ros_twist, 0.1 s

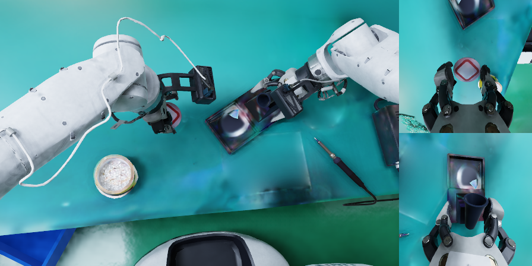R 465 -110 39, -21 66 -72, 86 48 19, 79. L 434 126 109, 3 -34 -94, -100 -4 -2, 59. Camera 181 174 867, 26 -14 -95, -11 -99 11

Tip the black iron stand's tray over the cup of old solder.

right_twist: {linear: {x: -0.006, y: 0.001, z: -0.007}, angular: {x: 0.00, y: 0.00, z: 0.00}}
right_gripper: {position: 0.079}
left_twist: {linear: {x: -0.001, y: 0.026, z: 0.004}, angular: {x: 0.01, y: -0.01, z: 0.06}}
left_gripper: {position: 0.049}
